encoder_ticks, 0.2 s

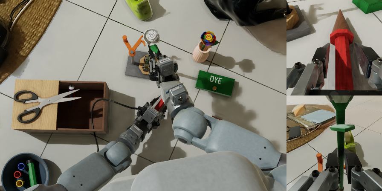R joints -65 62 -23 105 26 -3 41, 462 -30 270, 93 20 -31, 21 -98 -1, 9. L joints 57 -64 42 -68 -24 -17 -10, 319 -56 23, 60 -65 -46, -74 -67 0, 37. Camera 115 53 1435, 16 -3 -99, -17 -99 0
1307,2750,1791,3247,2349,2013,2510,9,2701,1324,2531,1276,1781,1852,1929,37

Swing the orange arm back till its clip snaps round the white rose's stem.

1307,2750,1791,3246,2349,2013,2510,0,2708,1369,2529,1191,1778,1890,1913,38
